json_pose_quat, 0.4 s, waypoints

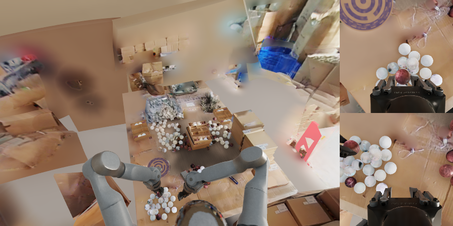R 313 -14 87, -3 22 -98, 42 -88 -21, 42. L 352 141 105, -1 -8 -100, -43 -90 8, 36. Camera -51 68 1310, 70 -4 -71, -8 -100 -2
{"right": {"position": [0.313, -0.014, 0.087], "rotation": [0.110, -0.971, -0.214, -0.008], "gripper": 0.042}, "left": {"position": [0.352, 0.141, 0.105], "rotation": [0.041, 0.974, -0.221, 0.003], "gripper": 0.036}}

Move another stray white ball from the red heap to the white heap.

{"right": {"position": [0.438, -0.119, 0.093], "rotation": [0.051, -0.905, -0.422, -0.004]}, "left": {"position": [0.430, 0.009, 0.101], "rotation": [0.134, 0.979, -0.152, 0.014], "gripper": 0.025}}
